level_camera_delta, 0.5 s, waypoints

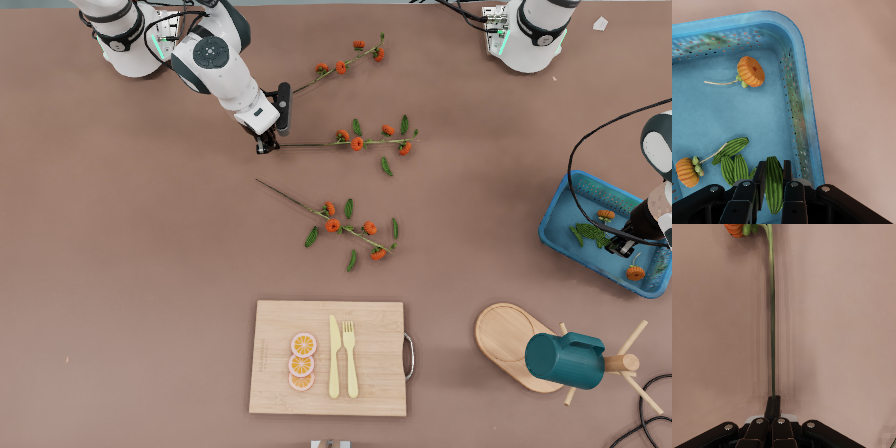R -182 1042 588, 19 98 -1, -2 0 -100, 1. L 566 954 291, -5 100 -7, -66 -9 -74, 18. Camera 1059, -2 94 34, 100 2 0

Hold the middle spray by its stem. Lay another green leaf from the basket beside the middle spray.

R500500500500500500499 L344487567502521499482
